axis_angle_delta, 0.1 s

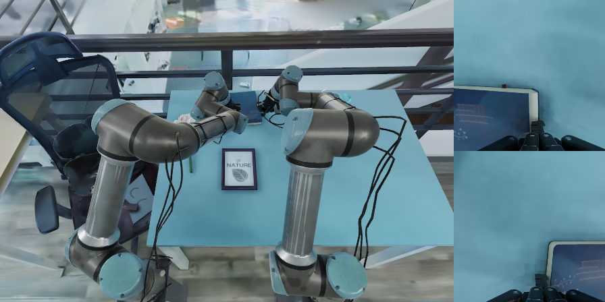R 749 -159 23, 16 26 -95, -16 96 24, 0. L 731 1 24, 22 -22 -95, -7 97 -24, 0. Camera -99 20 1012, 54 0 -84, 0 -100 0

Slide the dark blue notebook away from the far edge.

right position: -6.2 -1.4 0.1; rotation: 0.92 -0.07 0.38 0.3; gripper: 0.0
left position: -6.3 -1.8 0.3; rotation: -0.77 -0.14 -0.63 0.4; gripper: 0.0
